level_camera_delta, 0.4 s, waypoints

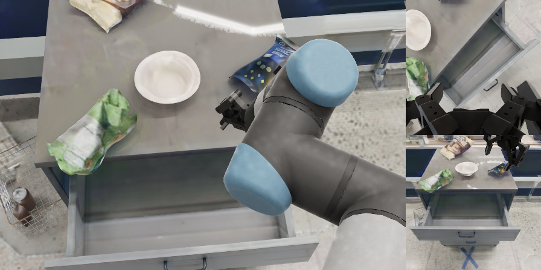R 72 688 388, -21 95 22, 73 30 -62, 85. Camera 929, 0 86 51, 100 0 0

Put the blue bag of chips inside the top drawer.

R568569641518507522500
